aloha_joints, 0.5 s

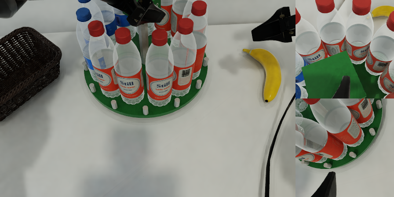R joints -13 84 -69 43 67 -46, 349 -225 251, 43 52 -73, 43 -83 -34, 100. L joints -25 103 -98 -36 52 53, 408 20 285, 37 -65 -67, -88 -46 -4, 83. Camera -8 10 587, 54 3 -84, -1 -100 -4
[-0.438, 1.806, -1.717, -0.628, 0.915, 0.927, 0.84, -0.220, 1.462, -1.208, 0.743, 1.171, -0.799, 1.00]

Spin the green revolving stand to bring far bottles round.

[-0.415, 1.838, -1.718, -0.598, 0.764, 0.818, 0.84, -0.220, 1.462, -1.208, 0.743, 1.171, -0.799, 1.00]
